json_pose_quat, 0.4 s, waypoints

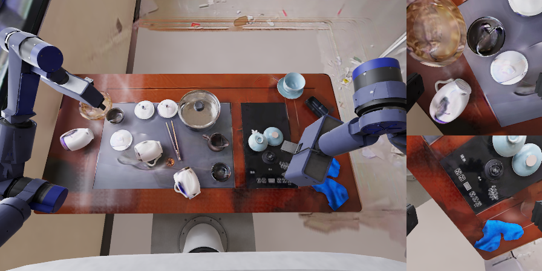R 276 -250 250, 1 0 -100, 86 -51 1, 82. L 504 378 182, 5 1 -100, -42 -91 -3, 82. Base. Head 0 72. Camera 177 1 780, 32 -1 -95, -2 -100 0
{"right": {"position": [0.276, -0.250, 0.250], "rotation": [0.002, 0.870, 0.493, 0.004], "gripper": 0.082}, "left": {"position": [0.504, 0.378, 0.182], "rotation": [0.011, -0.976, 0.218, -0.026], "gripper": 0.082}, "base": [0.000, 0.000, 0.000], "head": [0.000, 1.256]}

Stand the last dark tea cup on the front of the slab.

{"right": {"rotation": [0.002, 0.870, 0.492, 0.004]}, "left": {"position": [0.524, 0.344, 0.152], "rotation": [0.018, -0.884, 0.467, -0.026]}, "head": [0.000, 1.255]}
